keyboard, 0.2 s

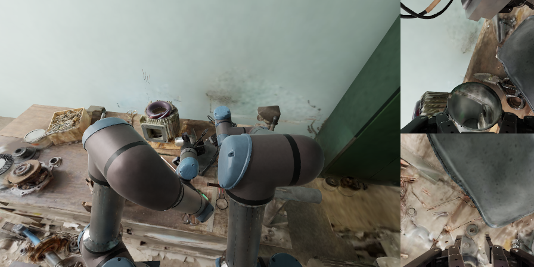R 156 842 660, 20 98 9, -43 1 90, 38. L -69 761 653, -9 47 88, 26 86 -43, 66. Camera 905, 0 73 68, 100 0 0

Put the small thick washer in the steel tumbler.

R> d4 f22 w3 L> x40
